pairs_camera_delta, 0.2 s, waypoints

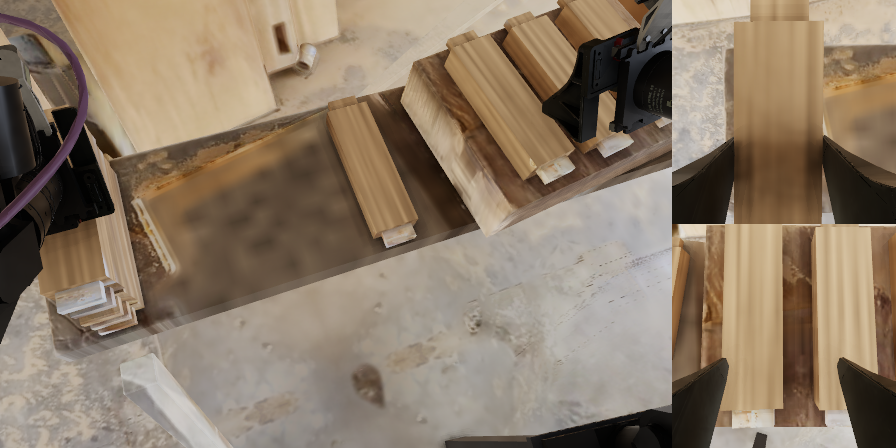R 276 -150 594, -41 -46 79, 89 -40 23, 83. L -284 -36 538, -30 -40 87, 94 -27 20, 61. Camera 660, 9 -38 -92

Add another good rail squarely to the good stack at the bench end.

R: position x=+0 y=+0 z=+0 rotation rx=+0.0 ry=+0.0 rz=+0.1 grip=+1 | L: position x=-1 y=+3 z=+6 rotation rx=-1.5 ry=-0.1 rz=-0.1 grip=+22
